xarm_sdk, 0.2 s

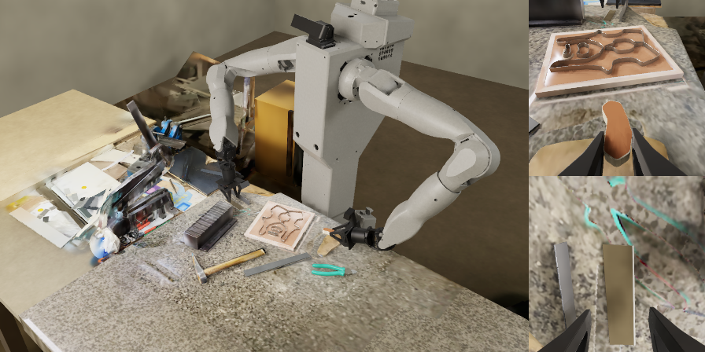R 399 -147 34, -3 18 -98, 99 14 -1, 44. L 216 284 59, 33 -88 -33, -94 -35 0, 22. Camera 1234 1320 1295, -46 -68 -56, -83 56 0
right.set_servo_cartesian([398.7, -146.8, 34.1, -179.5, -10.3, 98.0])
right.set_gripper_position(416)
left.set_servo_cartesian([215.6, 283.6, 58.9, -179.7, -70.6, -70.0])
left.set_gripper_position(207)

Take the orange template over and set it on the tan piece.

right.set_servo_cartesian([398.7, -146.7, 34.1, -179.5, -10.3, 98.0])
right.set_gripper_position(428)
left.set_servo_cartesian([211.2, 297.8, 40.6, -180.4, -70.5, -68.2])
left.set_gripper_position(0)
